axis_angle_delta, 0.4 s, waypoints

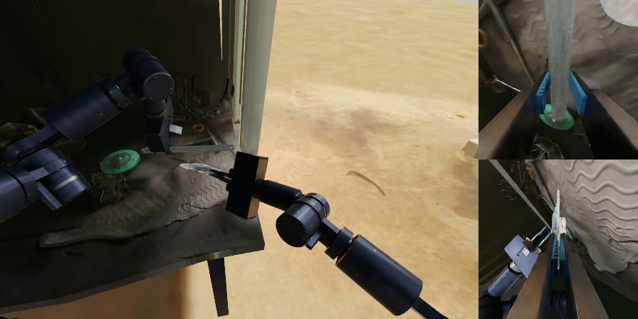R 594 203 96, 41 88 -26, -60 5 -80, 3. L 664 382 102, 24 10 -96, -93 -25 -26, 25. Base. Head 14 41. Camera 146 21 563, 73 18 -66, 24 -97 0

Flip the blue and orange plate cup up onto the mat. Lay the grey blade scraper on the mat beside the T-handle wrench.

right position: -0.2 0.4 0.3; rotation: 0.34 0.90 -0.28 42.2; gripper: 0.0
left position: 3.7 0.7 -5.5; rotation: 0.58 -0.72 -0.37 7.8; gripper: 0.0
base: 0.0 0.0 0.0
head: -0.1 -0.2
